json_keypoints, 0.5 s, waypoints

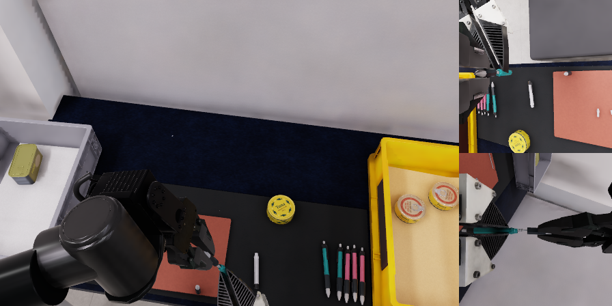R 397 24 218, 87 49 -3, 47 -81 35, 10. L 407 60 291, 2 -39 -92, 100 -1 2, 13. Camera 167 -16 1001, 54 9 -83, 16 -99 0
{"right": {"points": [292.9, -34.8, 222.0, 390.2, 36.4, 213.2, 404.2, 12.3, 223.7]}, "left": {"points": [404.5, 106.3, 401.4, 423.1, 59.8, 291.1, 390.4, 60.2, 290.3]}}

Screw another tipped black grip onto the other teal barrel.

{"right": {"points": [293.8, -34.4, 220.9, 393.4, 32.9, 214.3, 402.8, 16.6, 221.3]}, "left": {"points": [403.7, 102.2, 395.4, 415.4, 55.6, 284.9, 395.4, 55.9, 284.5]}}
